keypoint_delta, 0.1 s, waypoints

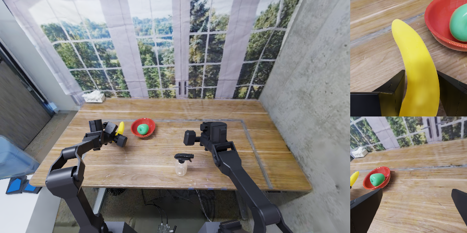R 105 562 455, -34 43 84, 93 28 23, 86. L -347 723 563, 19 66 73, 92 14 -37, 30. Camera 797, 0 71 71, 100 0 0

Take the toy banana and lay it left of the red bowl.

R514500495509496511513480509 L468511549469500508524512482
